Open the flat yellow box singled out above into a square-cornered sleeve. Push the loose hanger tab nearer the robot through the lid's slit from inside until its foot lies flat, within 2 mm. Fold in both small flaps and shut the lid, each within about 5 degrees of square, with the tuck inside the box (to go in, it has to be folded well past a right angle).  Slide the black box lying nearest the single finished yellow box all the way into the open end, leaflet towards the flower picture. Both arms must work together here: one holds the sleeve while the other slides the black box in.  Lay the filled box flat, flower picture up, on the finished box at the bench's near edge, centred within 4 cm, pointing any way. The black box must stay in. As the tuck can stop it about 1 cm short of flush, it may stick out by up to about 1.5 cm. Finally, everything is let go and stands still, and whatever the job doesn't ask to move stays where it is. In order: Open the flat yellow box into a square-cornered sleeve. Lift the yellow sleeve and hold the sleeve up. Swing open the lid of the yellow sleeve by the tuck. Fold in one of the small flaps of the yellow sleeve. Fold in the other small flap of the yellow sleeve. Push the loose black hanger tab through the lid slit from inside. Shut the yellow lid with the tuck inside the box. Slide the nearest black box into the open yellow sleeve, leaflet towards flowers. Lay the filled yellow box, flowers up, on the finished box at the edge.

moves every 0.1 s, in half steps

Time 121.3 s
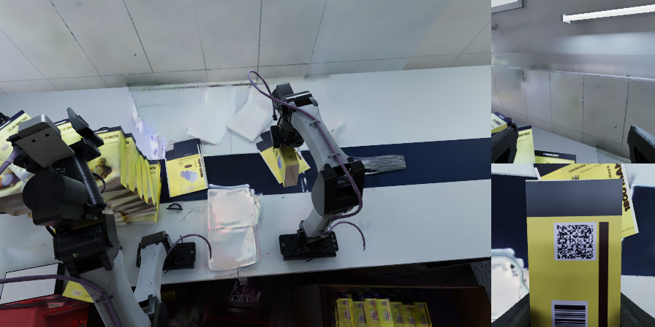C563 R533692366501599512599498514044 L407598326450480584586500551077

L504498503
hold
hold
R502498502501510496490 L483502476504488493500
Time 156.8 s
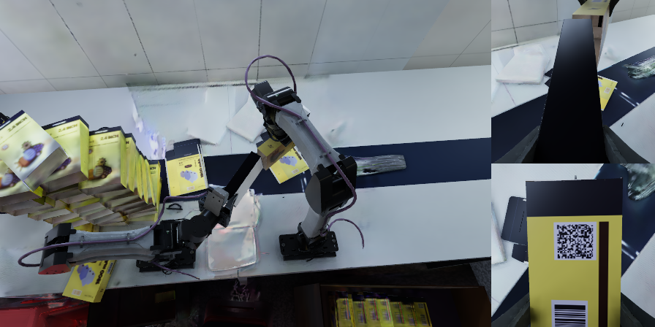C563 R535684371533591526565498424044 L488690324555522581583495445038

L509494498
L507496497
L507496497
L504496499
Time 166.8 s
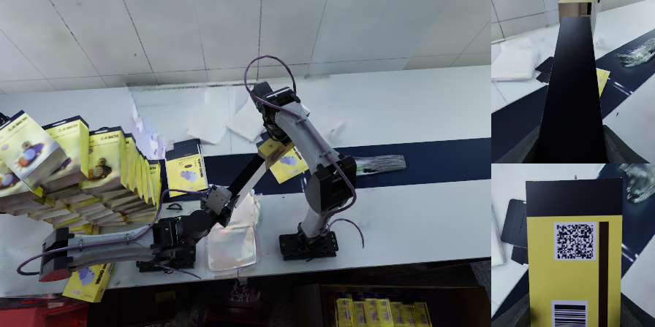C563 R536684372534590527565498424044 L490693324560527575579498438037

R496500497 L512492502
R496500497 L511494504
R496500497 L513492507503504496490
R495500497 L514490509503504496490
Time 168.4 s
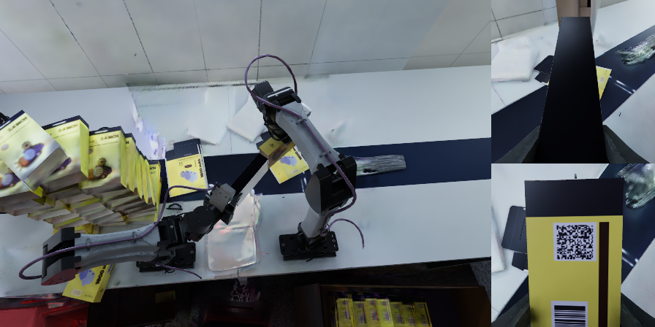C563 R537683373536589528564498423044 L492695327560529575578500437037

R491502492495498505490 L510476502502502490490
R491502492495498505490 L510474502504502491490
R491502492497498505490 L510476502502502490490
R491502494497498505490 L510474502504502491490
R491502494497498505490 L510474502504502491490
R507500508497498505490 L510474502502502490490
R522500521497498505490 L510474502502502490490
R533498536 L508474502502502490490
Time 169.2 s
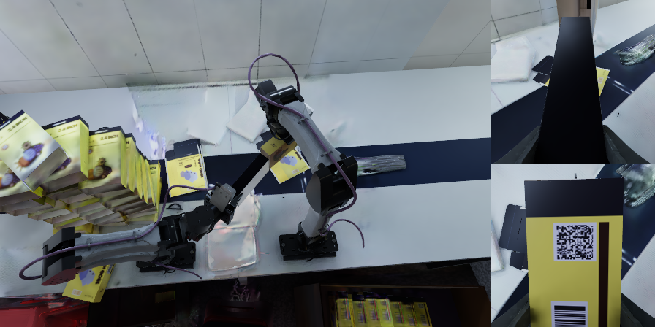C563 R539683373534591525564498423044 L493694327561528574577499436037

R541494549 L506478501504500493490
R539494566 L508480518503498495490
R543498578504498491490 L512484531503498496490
R538502573507498485490 L510488529
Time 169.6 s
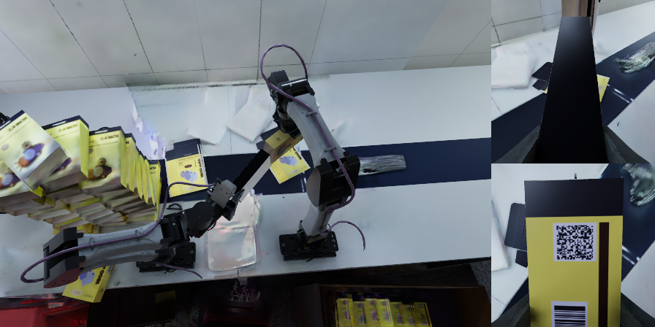C563 R541682377527594523565500424044 L494692330561526575578497437037

R540502570508500483490 L513486525505500497490
R541500566510500482490 L512488521505500497490
R542496570510502482490 L512486523505498495490
R542500562510502482490 L510486519503498495490
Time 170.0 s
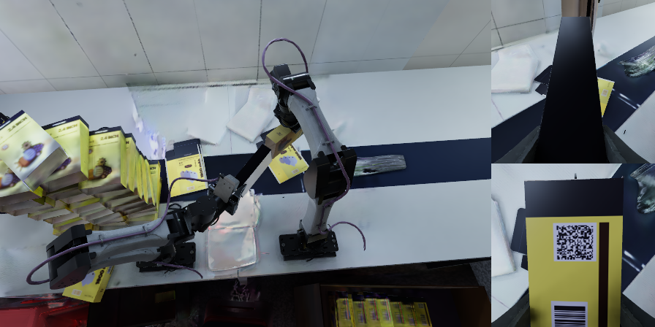C563 R542682382526594523566500425044 L496692334560525576579498438037

R540502551508502481490 L509484516503500495490
R538502543510504482490 L509484516
R535500540510504482490 L508482518505500495490
R535502540510504480490 L508482518505498495490
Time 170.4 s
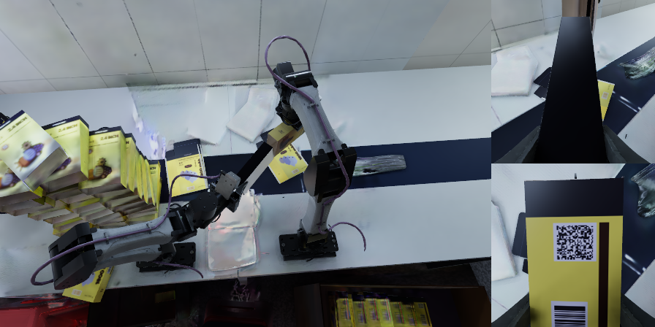C563 R544682384526594523566501425044 L497692336561525575578498437037

R531502537508504481490 L508480520505498495490
R529504535508504481490 L506480518503498495490
R529504529506504483490 L505478513504498493490
R526500522507502485490 L505478507504498493490
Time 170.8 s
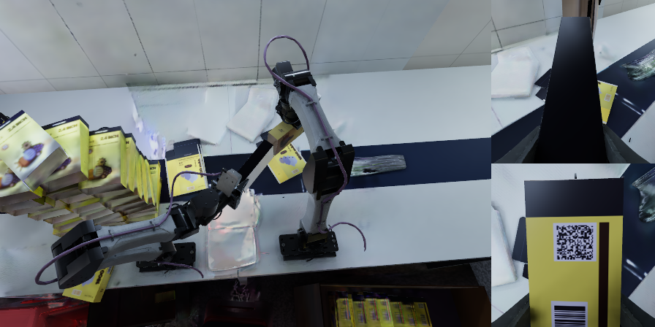C563 R544683386528593523566499425044 L497692338561524576578498438037

R523496517507502487490 L503478505504498493490
R518492514508502489490 L501484504503498495490
R514494511506502491490 L500492502
R512496509506502493490
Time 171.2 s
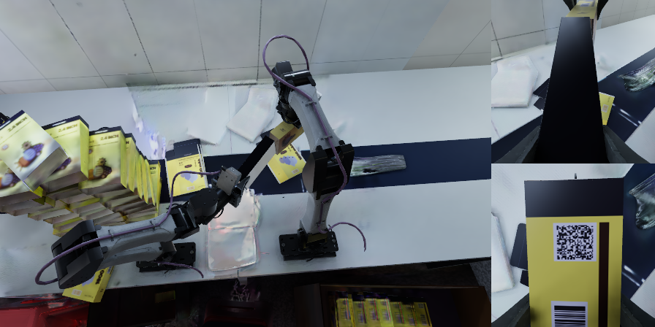C563 R546683387531592525566498425044 L498689339562520576578496438037

R509498506503502495490 L496510499
R505500503 L496510499
L496510499
L496510499
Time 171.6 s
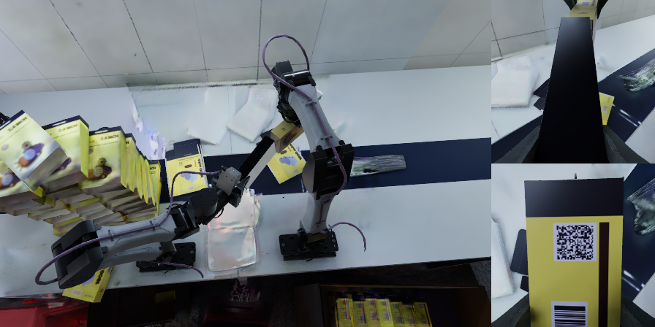C563 R547682388533591526566498425044 L498688339562520576578496438037

L496510499
L496510499
L498508500
L498504500
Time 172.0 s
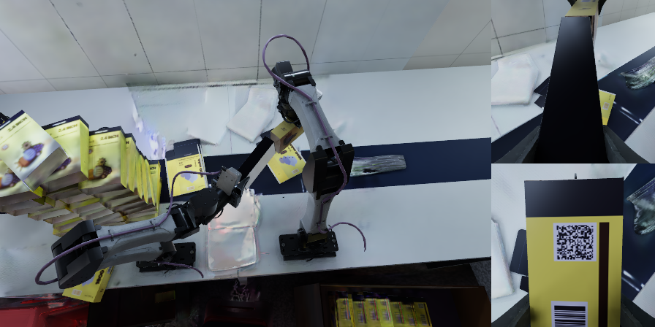C563 R547683388533591526566497425044 L498689339561521576578497438037

hold
hold
hold
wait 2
L505502497503498496490
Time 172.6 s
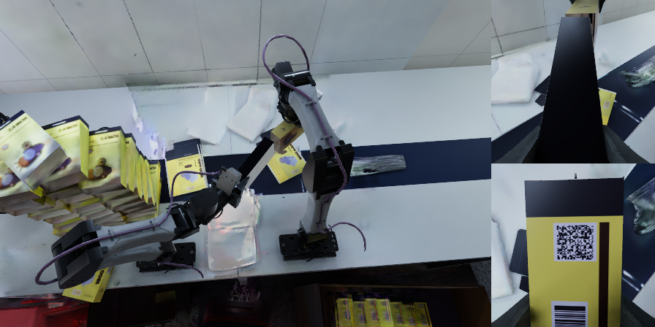C563 R547683387533591526566497425044 L498690339561522576579497438037

L509504496503494495490
L511506494504492491490
L514508493504492489490
L513506499504492489490
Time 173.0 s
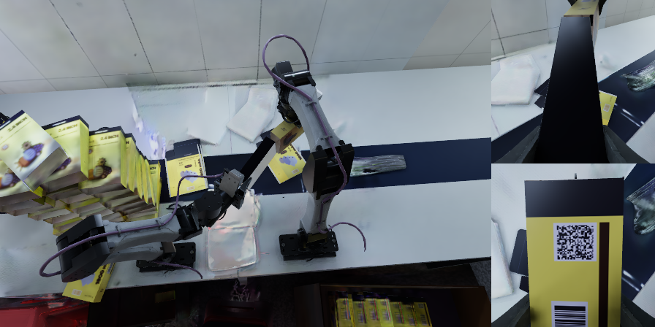C563 R547683387533591526566497425044 L500690338559519578580497440037

L511502506502494490490
L510500510502496492490
L512496511501498494490
L516494503501500494490
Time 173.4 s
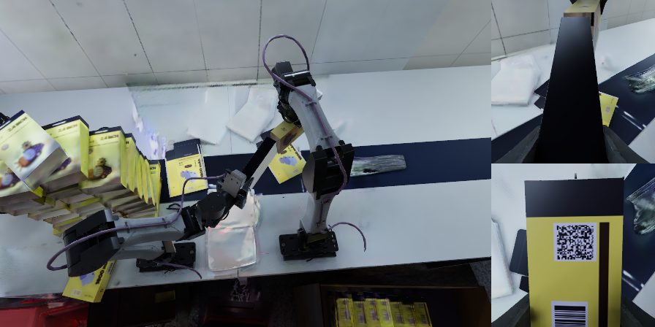C563 R547683387533591526566497425044 L501692339558519579581497442037

L517490497501500494490
L517488495502500492490
L518488494502500492490
L517492497502502492490
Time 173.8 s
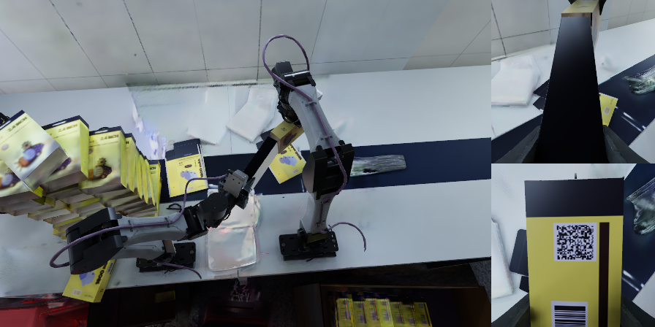C563 R547683387533591526566497425044 L503692338557518580581497442037

L514492503501502494490
L511492506501502494490
L513492507501504494490
L513492505501504494490
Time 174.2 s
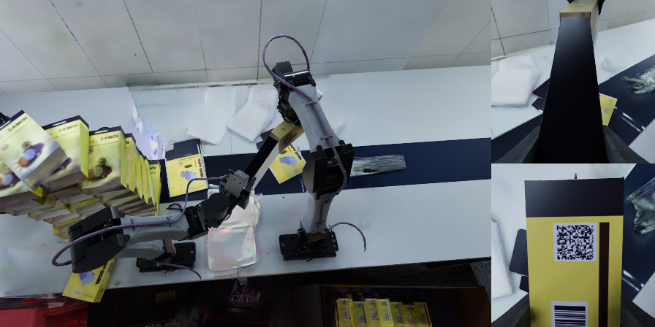C563 R547683387533591526566497425044 L503692339557518580582497442037

L511492504501504494490
L510490502501504494490
L510490500501504494490
L510492500501504494490
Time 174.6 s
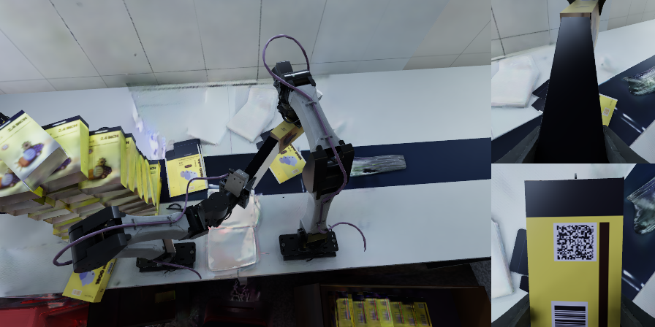C563 R547683387533591526566497425044 L503692339558518580581496442037

L510492500501504494490
L508492500
L508494500
L507494497
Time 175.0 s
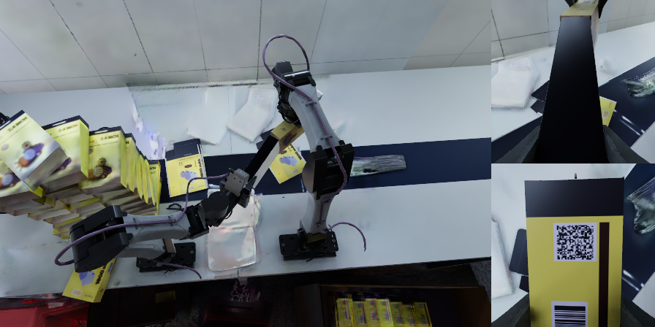C563 R547683387533591526566497425044 L504692340558517580581496442037

L507496497
L505496497
L505496497
L505498497
L505498497
L503498496
L503498496
L502498498
hold
L502498498
L503498496
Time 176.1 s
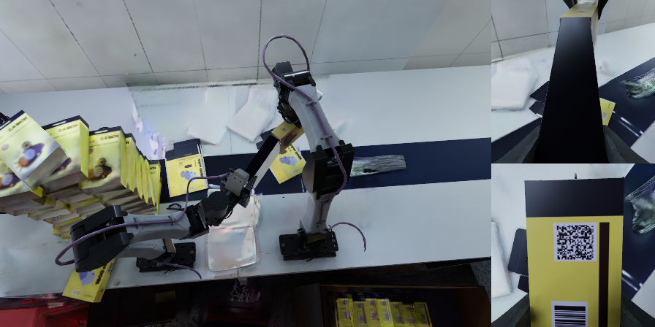C563 R547683387534591525566497425044 L504691340559516579581495441037

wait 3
L502502502
L504508503
L505512503
L506516501
L502514500
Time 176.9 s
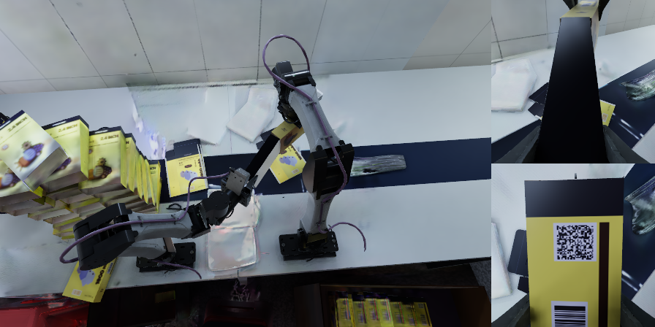C563 R547683387534591525565496424044 L505692341559515580581494442037

L500514498
L500510502
L501508504499502504490
L502506509497504505490
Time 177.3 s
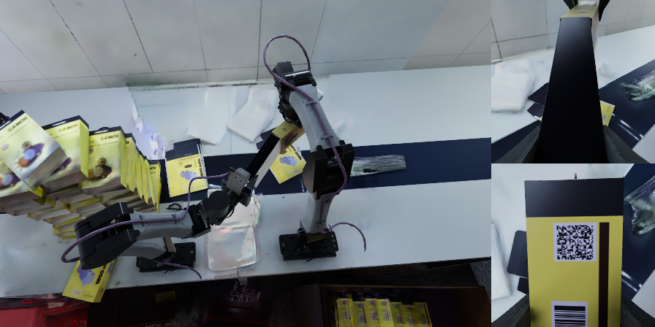C563 R548683387534591525565497424044 L505692341559515579581494441037

L506504509497506505490
L508502510496506507490
R496500497 L509502508496506507490
R495500495 L511500508496506507490
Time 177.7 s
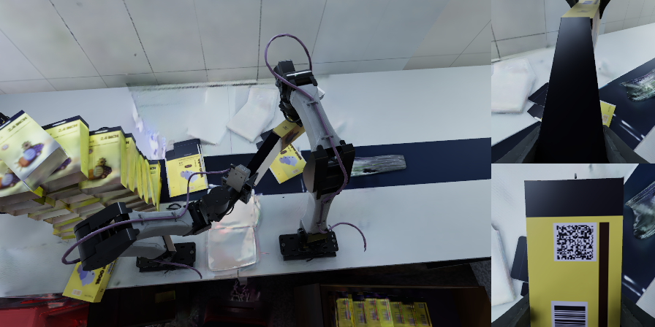C563 R549682389535590527564498423044 L505691343560517579580494441037

R492502490 L511500508496508507490
R492504488 L509500504497506505490
R489504485493498503490 L510500500499506506490
R489506483493498505490 L509500498499506504490
